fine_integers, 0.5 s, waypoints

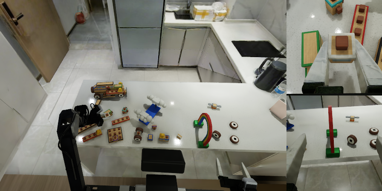R 137 -344 236, 100 -8 -2, -8 -100 -2, 99. L 458 314 81, 53 -68 -50, -78 -62 1, 31. Camera -76 50 957, 64 2 -77, 4 -100 1
13738,-34416,23636,22089,-1009,21713,9900,45788,31437,8054,21634,-10386,12372,3140

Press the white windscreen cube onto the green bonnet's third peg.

13737,-34428,23635,22085,-1016,21709,9900,46778,37360,7392,22532,-9218,12998,0
